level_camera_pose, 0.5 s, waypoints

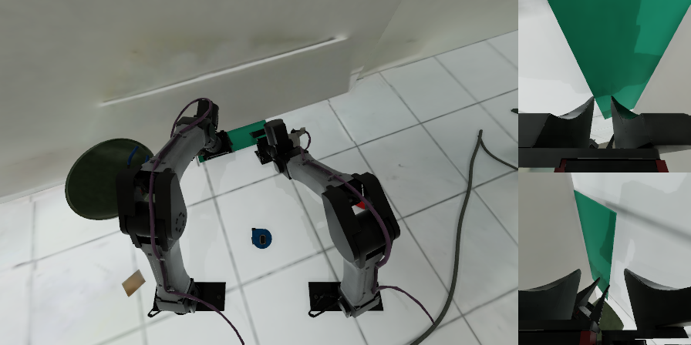R -18 654 371, -28 67 68, 24 74 -63, 72. L -117 668 354, 8 97 23, -25 -21 95, 27. Camera 696, -1 93 36, 100 1 0
R496664343472567568524574437072 L471667338508597523475479595027

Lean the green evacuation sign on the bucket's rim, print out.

R492662351473567569524574437072 L468661342503595532472470591026
